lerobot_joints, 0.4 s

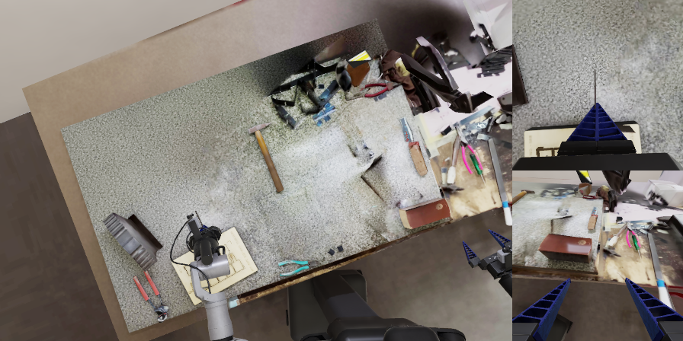R joints 39 -65 -59 -123 -105 57 -115, 339 -424 126, 75 29 -59, 38 -92 3, 103. L joints 65 114 57 -77 107 52 74, 415 602 71, 42 20 -89, 40 -92 -2, 1. Camera 568 389 1479, 4 0 -100, -4 -100 0
{"right_j1.pos": 39.0, "right_j2.pos": -65.5, "right_j3.pos": -58.5, "right_j4.pos": -122.9, "right_j5.pos": -105.0, "right_j6.pos": 57.5, "right_j7.pos": -114.8, "right_grip.pos": 100, "left_j1.pos": 65.4, "left_j2.pos": 114.2, "left_j3.pos": 57.1, "left_j4.pos": -77.3, "left_j5.pos": 106.9, "left_j6.pos": 51.9, "left_j7.pos": 73.6, "left_grip.pos": 1}

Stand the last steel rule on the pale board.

{"right_j1.pos": 39.0, "right_j2.pos": -65.5, "right_j3.pos": -58.5, "right_j4.pos": -122.9, "right_j5.pos": -105.0, "right_j6.pos": 57.5, "right_j7.pos": -114.8, "right_grip.pos": 100, "left_j1.pos": 61.0, "left_j2.pos": 88.3, "left_j3.pos": 65.5, "left_j4.pos": -109.4, "left_j5.pos": 90.3, "left_j6.pos": 62.5, "left_j7.pos": 66.2, "left_grip.pos": 0}
